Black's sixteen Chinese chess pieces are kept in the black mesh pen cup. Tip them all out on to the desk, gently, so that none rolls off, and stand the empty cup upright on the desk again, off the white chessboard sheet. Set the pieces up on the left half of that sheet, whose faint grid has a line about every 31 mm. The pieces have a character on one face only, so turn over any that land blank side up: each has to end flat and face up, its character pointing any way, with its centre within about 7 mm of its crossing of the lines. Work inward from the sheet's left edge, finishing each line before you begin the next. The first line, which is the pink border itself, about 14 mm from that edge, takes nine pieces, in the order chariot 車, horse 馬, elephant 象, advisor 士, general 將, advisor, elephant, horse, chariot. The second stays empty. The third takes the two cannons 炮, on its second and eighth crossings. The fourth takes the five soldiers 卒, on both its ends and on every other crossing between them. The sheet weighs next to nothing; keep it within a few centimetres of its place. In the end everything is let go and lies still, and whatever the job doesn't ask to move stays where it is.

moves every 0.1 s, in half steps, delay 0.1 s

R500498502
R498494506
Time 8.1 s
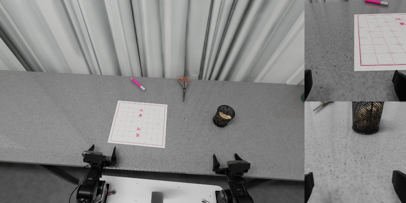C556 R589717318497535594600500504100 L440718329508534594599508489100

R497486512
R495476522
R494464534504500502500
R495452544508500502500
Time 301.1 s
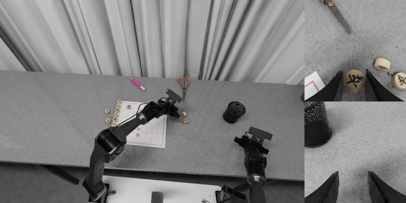C556 R620709337533564570590500457036 L529713386548572550573499432025

L243520584489442509500
L255522557488444507500
L295524530488452505500
L359522513490468503500
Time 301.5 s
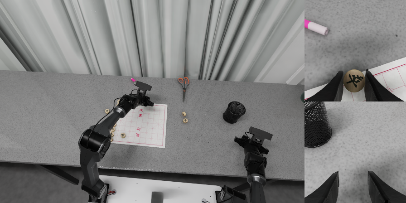C556 R620709337533564570590500457036 L487714400527576559591500459025

L428520500492484502500
L472520498494494502500
L492522496494498502500
L494522496
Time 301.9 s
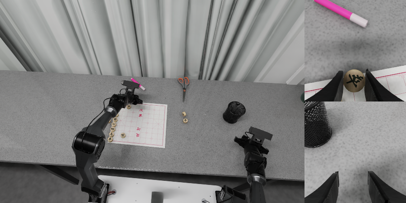C556 R620709337533564570590500457036 L475713402520577561595500469025

L494522496
L494522496
L496520496
L496516498
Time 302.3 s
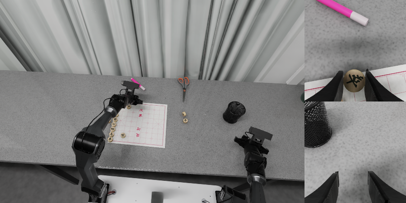C556 R620709337533564570590500457036 L475714401520577560595500469025

L498514500
L498510500
L500508500
hold
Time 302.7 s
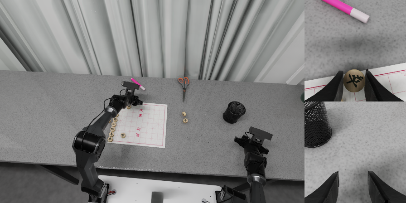C556 R620709337533564570590500457036 L475716401519578559595500469025

hold
hold
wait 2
L500514500
L500526500498500500500
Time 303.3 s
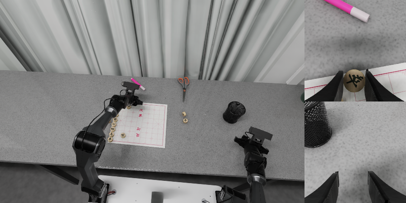C556 R620709337533564570590500457036 L474716401519578559595500469025

L500526502
L502522506500500500500
L502516506
L502514506
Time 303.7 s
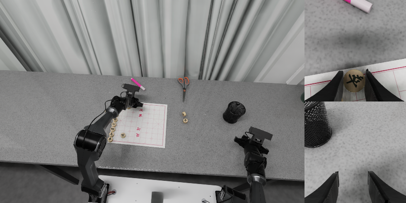C556 R620709337533564570590500457036 L474721400518580557595500469025

L502508506502500500500
L502508506
L502508506
L502506506
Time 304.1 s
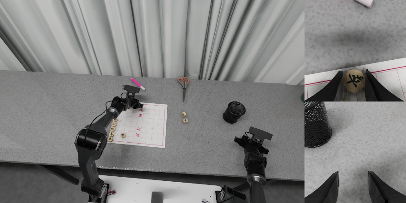C556 R620709337533564570590500457036 L474724400518581556595500469025

L500504506502500498500
L500502506
L500502504
L502502504
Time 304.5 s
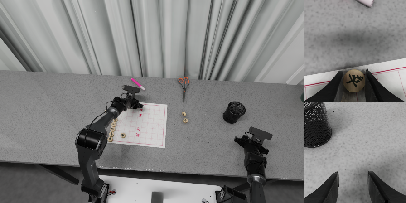C556 R620709337533564570590500457036 L474725400518581556595500469025

L502502504
L502502504
L502502504
hold
hold
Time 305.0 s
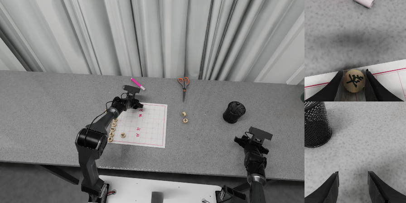C556 R620709337533564570590500457036 L474725401519580557595500469025

hold
L500502500500500500514
L500502500500500502513
L500500500500500500507
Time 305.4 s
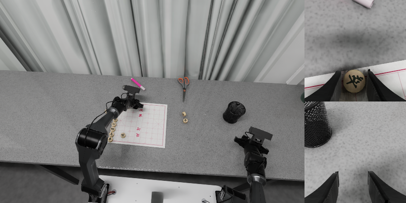C556 R620709337533564570590500457036 L475725401519580556595499469033

L500494500
L500492500
L500494500
L500460498
L500426498
L500432498
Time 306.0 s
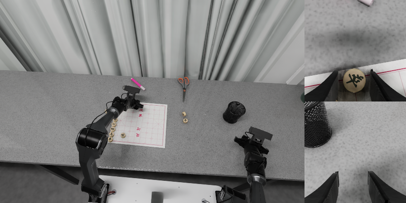C556 R620709337533564570590500457036 L475724401519581556595499469036

L498452498
L498478498
L498490498
L498488500
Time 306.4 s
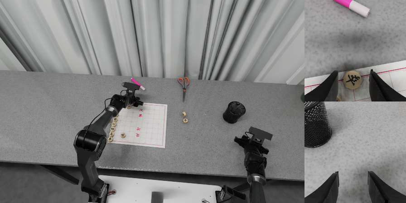C556 R620709337533564570590500457036 L475718401519581556595499469036

L498488500
L498488500
L498492502
L500496502
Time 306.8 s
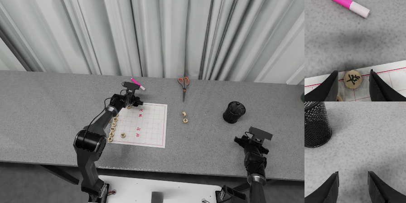C556 R620709337533564570590500457036 L475717400519581556595499469036

hold
hold
hold
L474502496496492500500
L411502481490472501500
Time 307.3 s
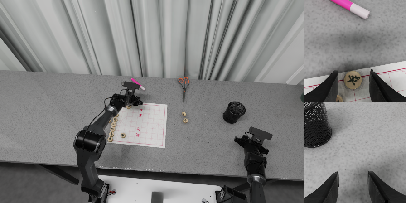C556 R620709337533564570590500457036 L474717401519580556595499469036

L339504458482446501500
L291510431476428501500
L297516416476424503500
L349518425480442503500
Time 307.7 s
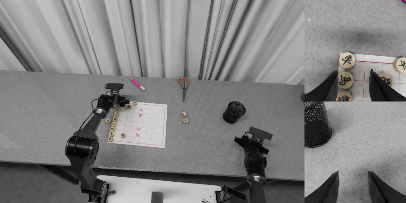C556 R620709337533564570590500457036 L448715394502585553600498499036

L421518453486468503500
L470518476490490503500
L493520488492498502500
L497522490492500502500
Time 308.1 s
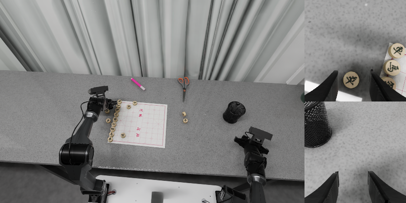C556 R620709337533564570590500457036 L434714388491587549598499519036

L499522490492500502500
L499522490492502502500
L498518492494502500500
L500514494
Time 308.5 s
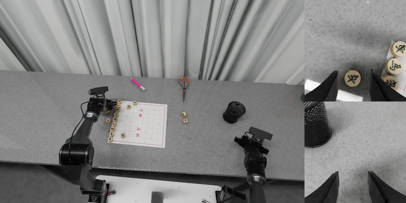C556 R620709337533564570590500457036 L434715387491587548598500520036

L502510498
L500508500
L500506500
L500506500
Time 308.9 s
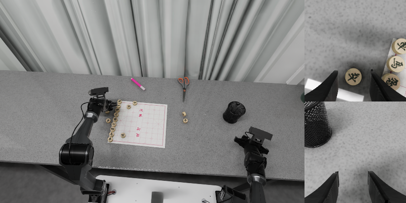C556 R620709337533564570590500457036 L434716387491588547598500519036

hold
hold
hold
hold
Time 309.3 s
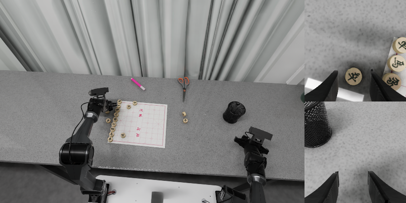C556 R620709337533564570590500457036 L434717387491588547598500519036

hold
L500518502
L500556504
L502570504
L500548506
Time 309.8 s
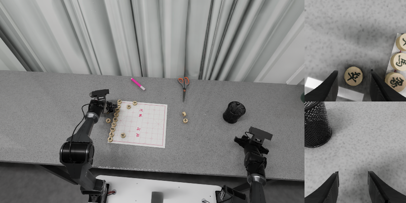C556 R620709337533564570590500457036 L434722386491589546598500518036

L500516508
L500496508
L500496504
L500496504
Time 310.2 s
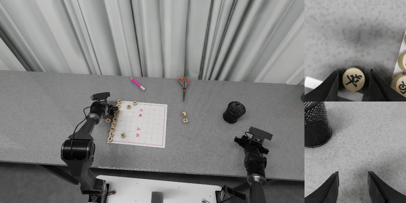C556 R620709337533564570590500457036 L434727386492589546598500519036

L500496504
L500496504
L500496502
hold
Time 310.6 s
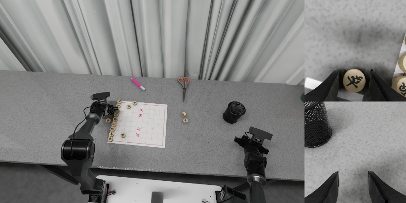C556 R620709337533564570590500457036 L434726387491588546598500519036

hold
L500498500500500500482
L500498500500500500482
L500498500500500500492
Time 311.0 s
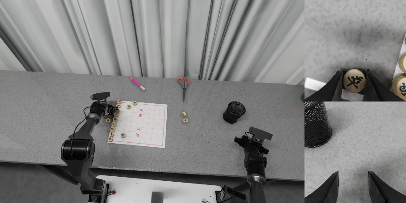C556 R620709337533564570590500457036 L434726387491588547598500519026

L500498500500500500494
L500498500500500500494
L500498500500500500494
L500462500500500500504
L500426498
L500434498
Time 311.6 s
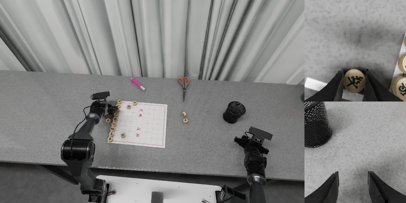C556 R620709337533564570590500457036 L434724387491588546598500519025

L502458496
L504486496
L504494496
L504494498
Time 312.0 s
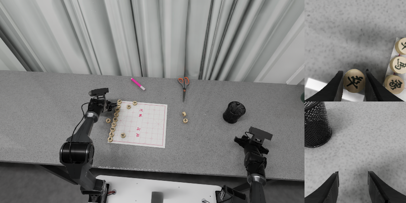C556 R620709337533564570590500457036 L433718387490588547598501519025

L504492498
L502494498
L502494500
hold
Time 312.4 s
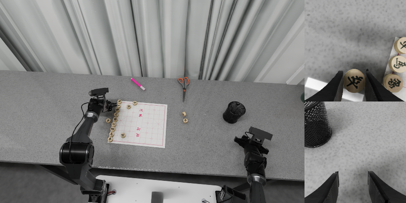C556 R620709337533564570590500457036 L434718387491588546598500519025

hold
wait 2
L522500503498508500500
L577500507496530500500
L647502507492556500500
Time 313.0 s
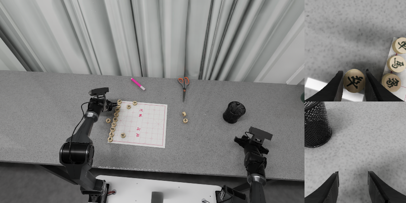C556 R620709337533564570590500457036 L436717387492588547599500517025

L698506498488574501500
L703512484486574501500
L657514478490558501500
L585512483492532500500
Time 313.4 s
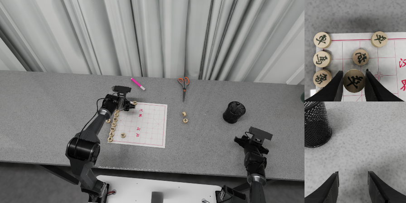C556 R620709337533564570590500457036 L465715387509590543598500478025

L534512492496512500500
L508510498
L504510500
L504512498
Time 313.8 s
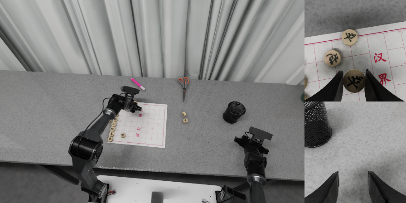C556 R620709337533564570590500457036 L472716386513590541595500469025

L502510498
L502510498
L502508500
L502506500
L502504498
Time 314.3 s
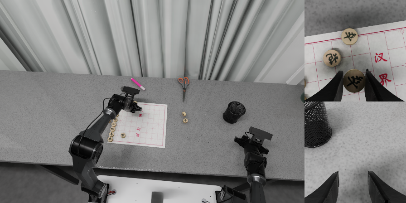C556 R620709337533564570590500457036 L472717386513591540595500469025

hold
hold
hold
hold
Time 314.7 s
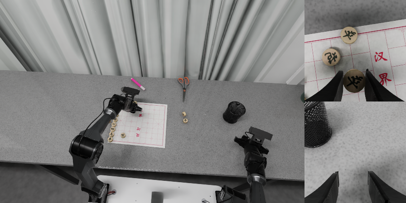C556 R620709337533564570590500457036 L472717385513591539595500469025

hold
L502510502
L504520502
L504522502
L502524502
L500522502
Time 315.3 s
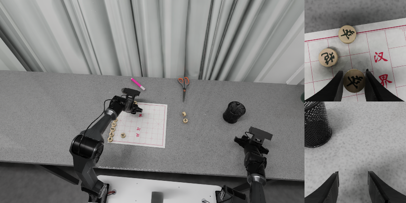C556 R620709337533564570590500457036 L473720385513591540595500469025

L500522502
L500516502
L500516502
L500516502
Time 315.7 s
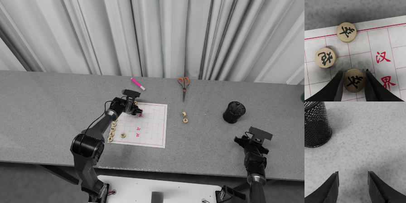C556 R620709337533564570590500457036 L473723385513591540595500469025

L500512500
L500510500
L498508500
L498506502
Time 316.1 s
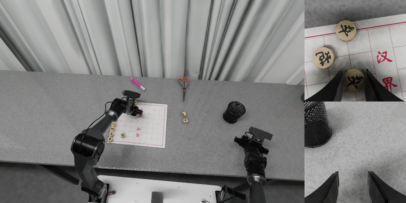C556 R620709337533564570590500457036 L473724385513591540595499469025

L498506502
L498504502
hold
hold
L498502500500500502514
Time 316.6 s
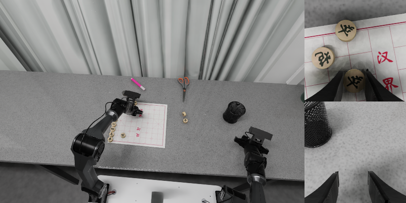C556 R620709337533564570590500457036 L473725385513591540595499469025

L498502500500500502512
L498502500500500502507
hold
hold
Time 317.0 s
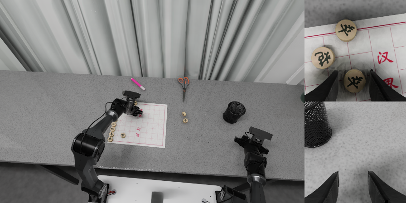C556 R620709337533564570590500457036 L473725385513591540595499470036

hold
L500466500
L500432498
L498438498
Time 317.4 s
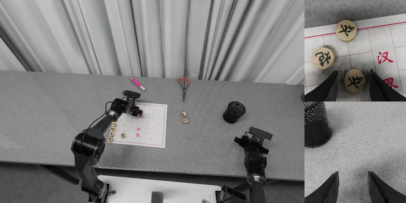C556 R620709337533564570590500457036 L473724385513591539595500470036

L498456496
L498476496
L498484496
L498484496
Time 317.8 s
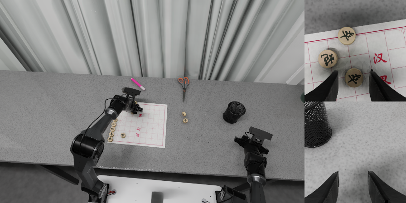C556 R620709337533564570590500457036 L473719386513591539595500470036

L498484498
L498486498
L498490500
L498494500
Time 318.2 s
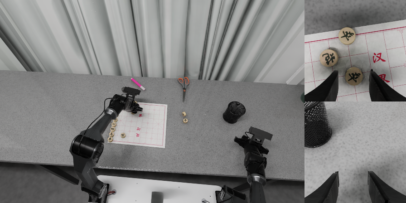C556 R620709337533564570590500457036 L473717385513591539595500470036

hold
hold
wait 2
L476500495498494500500
L419502481494478500500
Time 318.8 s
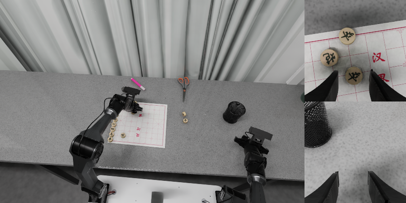C556 R620709337533564570590500457036 L473717385513591540595500470036

L355504457490458501500
L315514429486446501500
L324518414486444499500
L375520427488458499500
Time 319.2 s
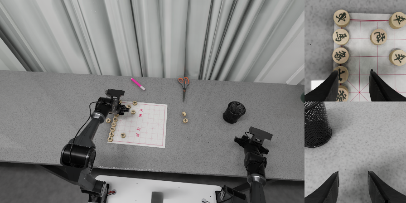C556 R620709337533564570590500457036 L450715378504592539600500491036

L435520456492476498500
L479518479492490498500
L495518490494496500500
L500518494494498500500
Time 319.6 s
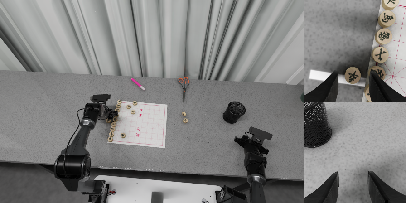C556 R620709337533564570590500457036 L438715372499593537600500505036

L500518494494498500500
L498520494494498500500
L500518496494498500500
L500514498
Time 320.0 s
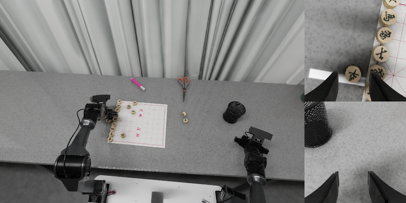C556 R620709337533564570590500457036 L438716371498593537600499506036

L500512500
L500508500
L500506500
L502502500
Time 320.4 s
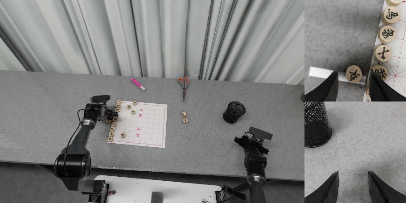C556 R620709337533564570590500457036 L438717371498594535600500507036

L502500500
L500500500
hold
L502508500
L502512500
L502516500
L500510504
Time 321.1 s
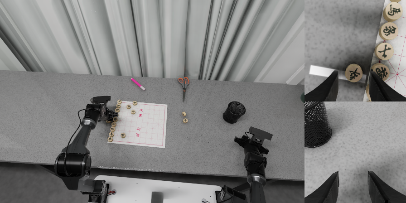C556 R620709337533564570590500457036 L438719370498594534600500507036

L500510506
L500512506
L500510506
L500508506
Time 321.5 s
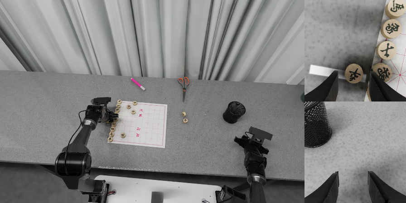C556 R620709337533564570590500457036 L438721370498594533600500507036

L500502506
L500500506
L500498506
L500498506
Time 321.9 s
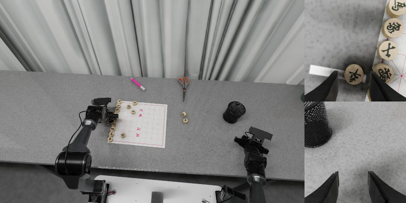C556 R620709337533564570590500457036 L438722370498594534600500507036

L500500504
hold
hold
hold
